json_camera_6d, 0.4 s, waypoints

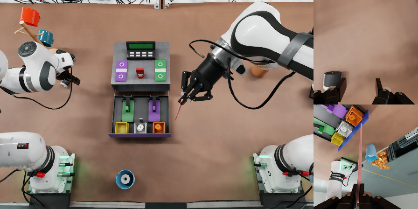R 88 -12 698, -58 68 45, 64 72 -27, 7. L -435 -122 1069, 8 21 97, 91 38 -16, 56. Camera 1033, -1 -36 -93
{"right": {"position": [0.088, -0.012, 0.698], "rotation": [0.510, -0.131, 0.850, 0.635, 0.723, -0.270], "gripper": 0.007}, "left": {"position": [-0.435, -0.122, 1.069], "rotation": [0.405, -0.900, 0.158, 0.910, 0.382, -0.159], "gripper": 0.056}}

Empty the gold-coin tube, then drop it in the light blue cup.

{"right": {"position": [0.088, -0.012, 0.697], "rotation": [0.510, -0.131, 0.850, 0.635, 0.723, -0.270], "gripper": 0.000}, "left": {"position": [-0.491, -0.123, 1.085], "rotation": [0.403, -0.911, 0.086, 0.908, 0.387, -0.158], "gripper": 0.055}}
